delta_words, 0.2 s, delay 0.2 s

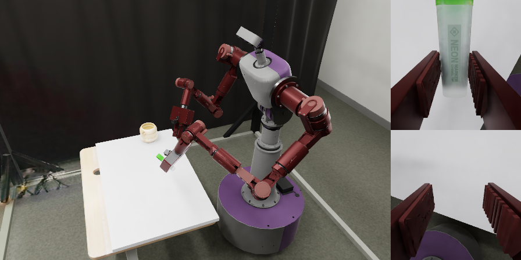R -105 1001 1411, -25 83 -50, -58 29 76, 39. L -124 986 1142, -30 85 42, 58 -18 79, 23. Camera 1155, 0 56 83, 100 0 0

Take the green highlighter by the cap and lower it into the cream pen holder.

R left 16 up 52 near 115 tipnear 24 cw 11 tipleft 2 close 2 L left 1 up 3 near 13 cw 15 tipleft 13 close 11
